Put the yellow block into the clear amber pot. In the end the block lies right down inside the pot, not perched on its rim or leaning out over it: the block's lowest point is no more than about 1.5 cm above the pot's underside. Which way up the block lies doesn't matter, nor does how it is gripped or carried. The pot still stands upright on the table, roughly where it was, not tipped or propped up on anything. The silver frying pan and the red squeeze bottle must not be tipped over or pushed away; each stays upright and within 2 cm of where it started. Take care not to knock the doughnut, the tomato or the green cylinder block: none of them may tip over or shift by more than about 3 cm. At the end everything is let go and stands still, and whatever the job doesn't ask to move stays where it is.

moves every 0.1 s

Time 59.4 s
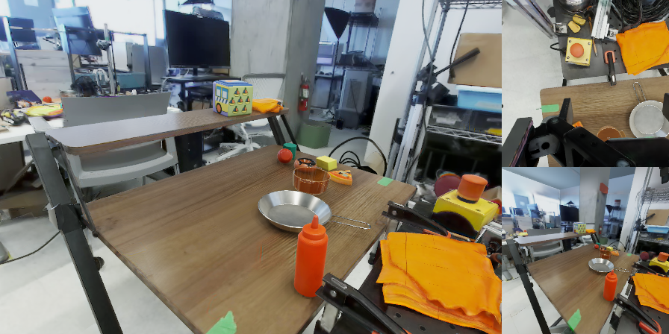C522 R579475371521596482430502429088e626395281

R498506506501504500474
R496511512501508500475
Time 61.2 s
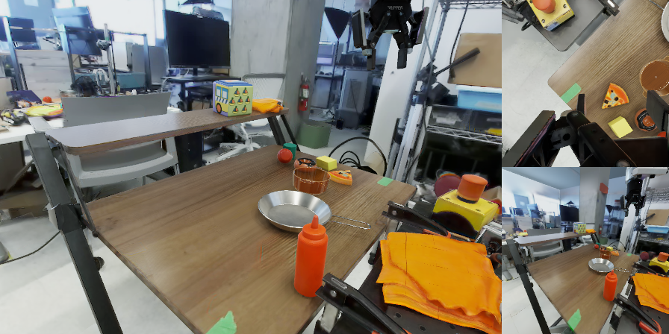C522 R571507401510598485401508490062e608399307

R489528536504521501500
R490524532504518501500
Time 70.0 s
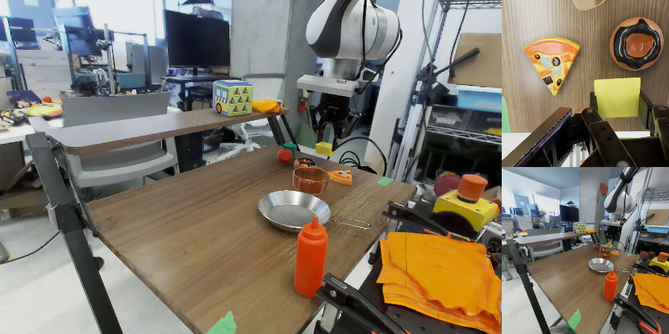C522 R557558432498600501420498560041e586426338

R491473471499472498490
R491477469500472497490
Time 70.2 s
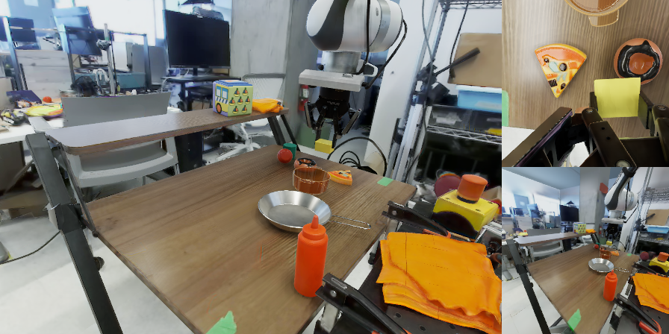C522 R554555428498600500412499548041e587422336

R491481468500472497490
R490484469501472498490
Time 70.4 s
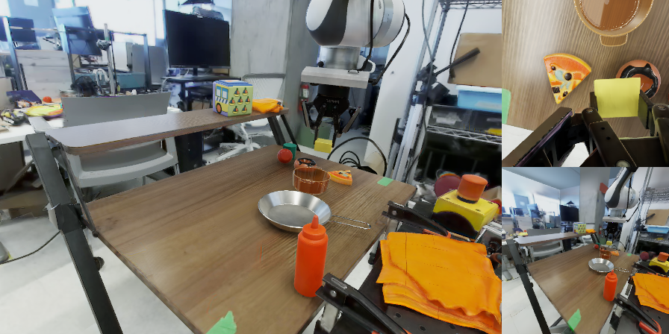C522 R552553422499600499406499535041e587420333

R490488470501472498490
R490490472502472499490
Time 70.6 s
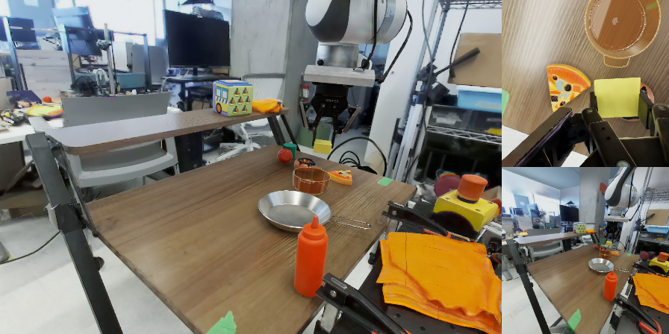C522 R550553417499600498402499521041e588417331

R490493474503471499490
R489496475503471499490
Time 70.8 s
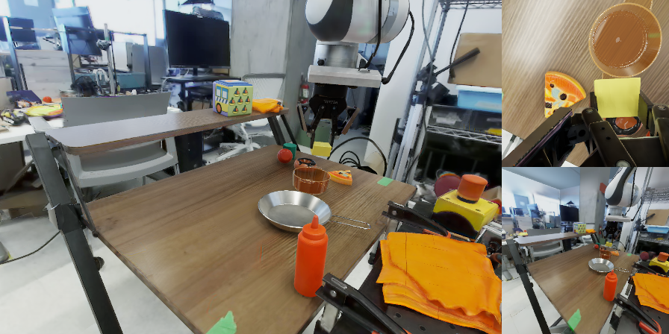C522 R547553412499600498400499507041e589416329

R490498478503473499490
R491499482503476499490
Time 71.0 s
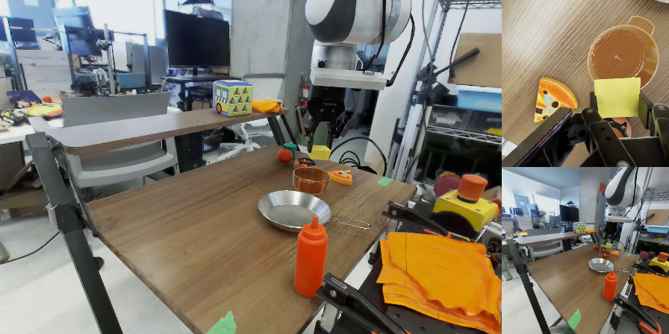C522 R545554407499600497400499493041e589414328

R493499487503480499490
R497497495503487499490
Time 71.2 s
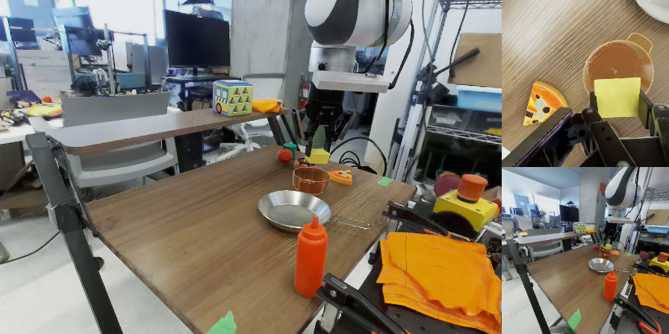C522 R544555404499600497401499484041e589414327

R498497498503489499490
R499497501503490499490
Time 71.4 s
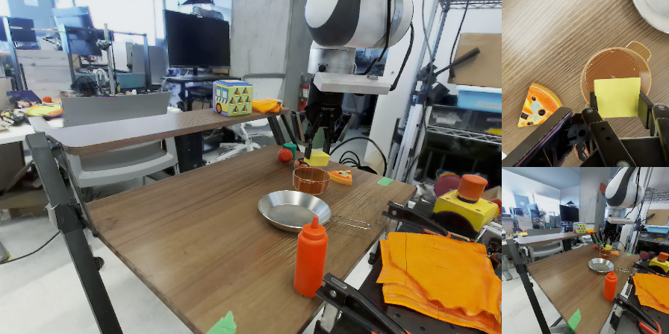C522 R543555402499600497402499479041e589414326

R498498501503490499490
R498498502503492499490
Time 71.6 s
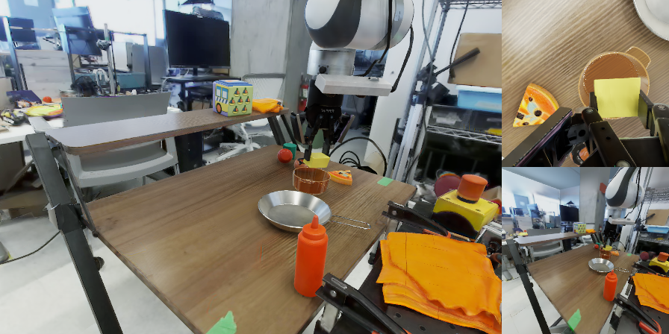C522 R543556401499600497403498474041e589414326

R498498503503492499490
R498499503503492499490
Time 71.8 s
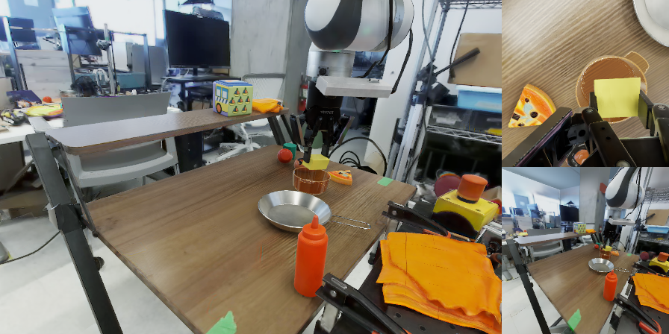C522 R542556400499600497404499471041e589414326

R499498505503494499490
R499497506503495499490
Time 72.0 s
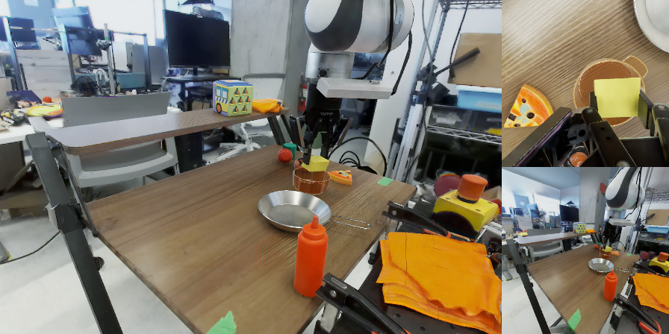C522 R542557399499600497405499468041e589414326

R500497508503496499490
R500496509503497499490
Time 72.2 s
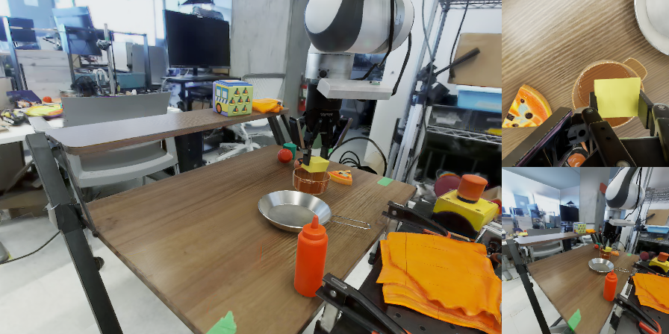C522 R542557398499600497406499466041e588414326

R500496509503498499490
R500496510503498499490
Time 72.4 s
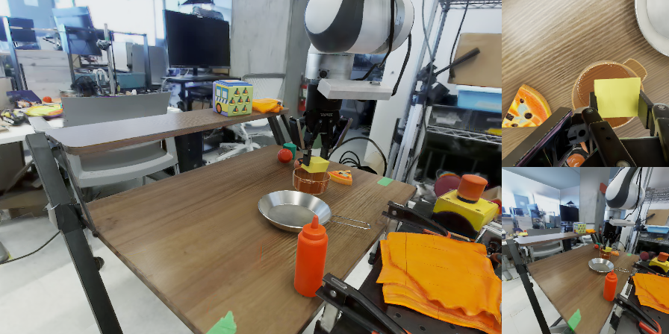C522 R542557398500600497406499466041e588414326

R500496510503499499490
R501495510503499499490
R501495511503499499490
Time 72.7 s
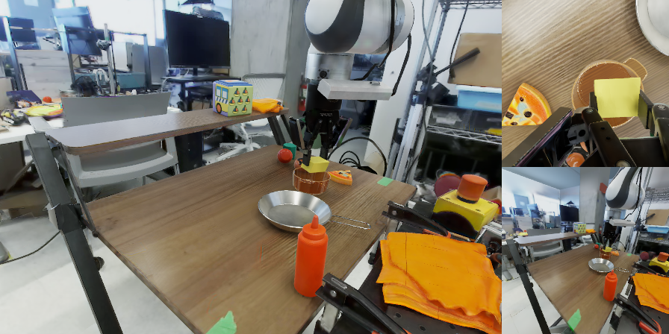C522 R542557399500600498406499465041e588414326

R501496509
R501496508
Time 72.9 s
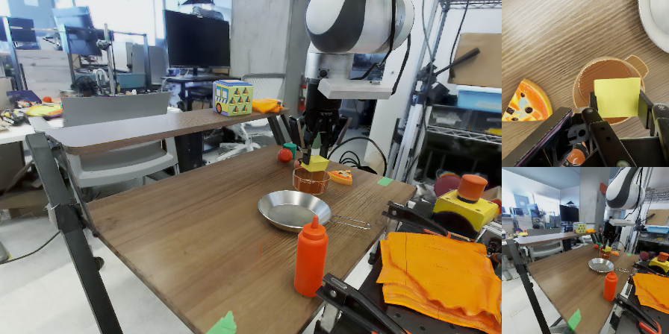C522 R542557400500600499407500464041e589413326

R501497506
R500498505
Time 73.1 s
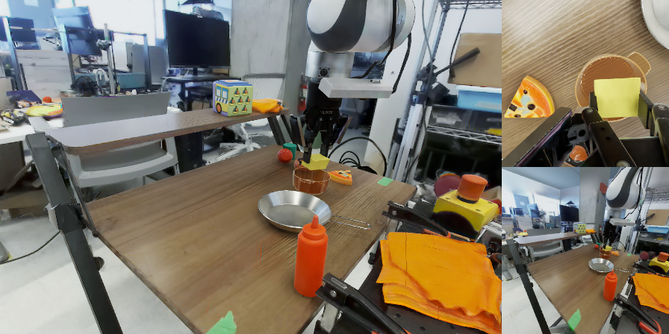C522 R542556400500600500407500464041e589413326

R499500503
hold
